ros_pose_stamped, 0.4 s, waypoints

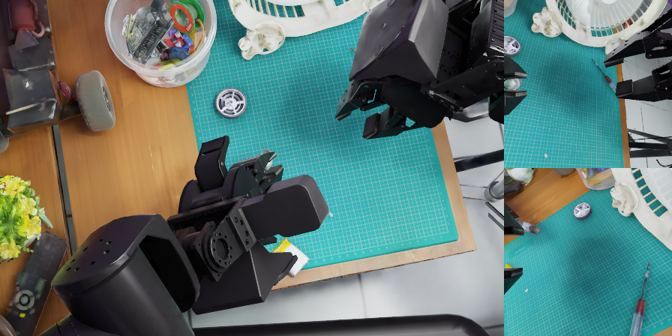R 401 -123 137, -3 52 -85, -52 -74 -43, 32. L 372 -12 92, 50 -51 -70, -86 -26 -43, 12. Camera 167 45 1010, 22 -4 -97, -19 -98 0
right_pose: {position: {x: 0.4011, y: -0.1234, z: 0.1369}, orientation: {x: -0.929, y: 0.254, z: 0.089, w: 0.256}}
right_gripper: {position: 0.0318}
left_pose: {position: {x: 0.3724, y: -0.0115, z: 0.0924}, orientation: {x: 0.693, y: -0.609, z: 0.385, w: 0.026}}
left_gripper: {position: 0.0116}

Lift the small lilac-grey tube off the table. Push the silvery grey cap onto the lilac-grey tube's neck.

right_pose: {position: {x: 0.3890, y: -0.1451, z: 0.1406}, orientation: {x: -0.929, y: 0.253, z: 0.091, w: 0.254}}
right_gripper: {position: 0.0324}
left_pose: {position: {x: 0.3813, y: -0.0112, z: 0.0845}, orientation: {x: 0.734, y: -0.608, z: 0.296, w: 0.061}}
left_gripper: {position: 0.0000}
